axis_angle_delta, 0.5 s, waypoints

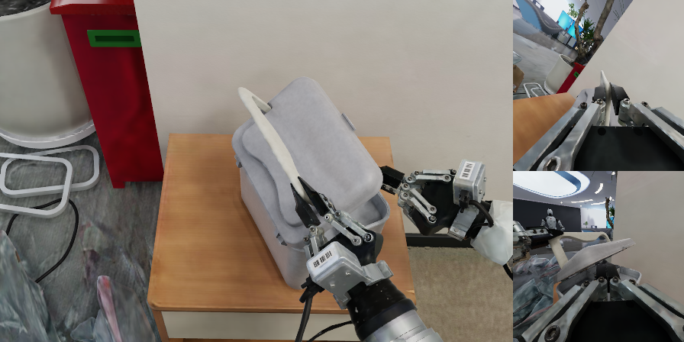R 765 33 650, 50 86 3, 86 -51 7, 0. L 706 125 692, 88 46 11, 30 -72 63, 10. Camera 301 195 1263, 60 -3 -80, -2 -100 2

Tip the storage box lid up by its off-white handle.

right position: 0.0 0.3 0.1
left position: -0.1 0.0 0.0; rotation: 0.27 -0.88 -0.39 0.1; gripper: 4.8
